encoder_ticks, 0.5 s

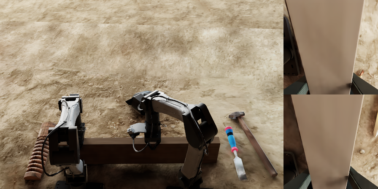R joints 44 84 67 -75 0 -50, 170 -66 123, -3 -2 -100, 100 6 -4, 40. L joints 7 62 50 -77 -1 -87, 148 253 115, -1 2 -100, 100 7 -1, 40. Camera -841 -82 1266, 76 5 -65, 6 -100 0
2548,3006,2805,1200,2044,1481,40,2133,2758,2612,1169,2034,1063,40

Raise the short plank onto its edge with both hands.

2549,2984,2783,1196,2046,1497,0,2123,2760,2613,1167,2052,1066,0
